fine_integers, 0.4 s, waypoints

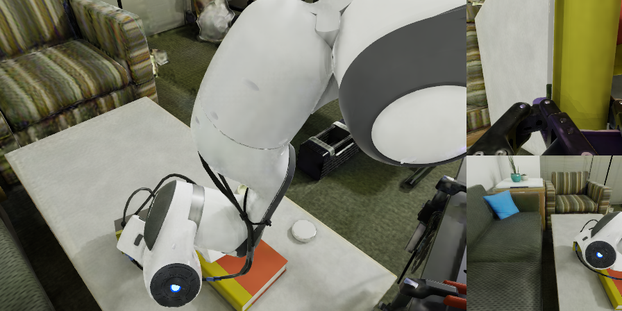R 670 141 102, 65 -47 -59, -53 27 -80, 46. Camera 236 446 756, 45 -60 -66, -80 -60 0
67041,14122,10208,-12467,21832,-11580,4571

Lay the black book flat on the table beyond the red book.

69605,14370,11387,-13077,21077,-11362,604
